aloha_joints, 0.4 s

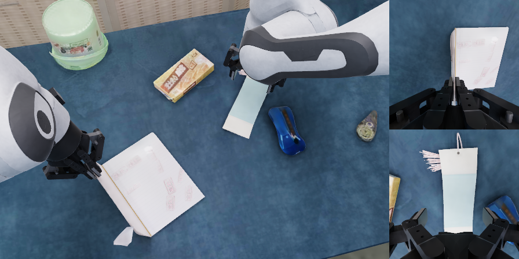R joints -42 39 45 -111 -34 134 13, 613 -243 73, -1 4 -100, -59 -81 -2, 85. L joints -1 0 -7 -141 -21 132 -62, 433 141 146, -15 -24 -96, 42 -89 16, 3. Camera 119 3 859, 45 -10 -89, -21 -98 0
[-0.018, 0.002, -0.129, -2.457, -0.367, 2.305, -1.079, 0.03, -0.733, 0.672, 0.778, -1.939, -0.601, 2.345, 0.223, 1.00]

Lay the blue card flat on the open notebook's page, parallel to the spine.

[-0.024, -0.007, -0.134, -2.466, -0.392, 2.303, -1.043, 0.00, -0.714, 0.683, 0.746, -1.935, -0.638, 2.365, 0.229, 1.00]
